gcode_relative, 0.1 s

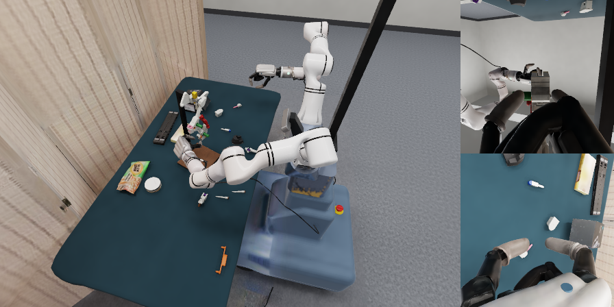R 284 -375 239, 48 30 -82, 84 9 53, 20, tips 14 96 117, 4 118 149, -8 77 94, -25 82 78, -43 76 77. L 478 38 191, -40 -91 -13, 91 -40 2, 31, tips 20 94 119, 44 121 142, 34 76 79, 51 74 70, 61 81 51. Camera 133 785 1053, 15 -63 -76, -97 -24 0

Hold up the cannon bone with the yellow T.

T1 G91 G1 X0.0 Y0.0 Z0.0 A0.0 B0.0 C0.0 S28.1
T2 G91 G1 X-4.8 Y16.2 Z-0.4 A2.3 B-1.7 C-1.7 S37.4
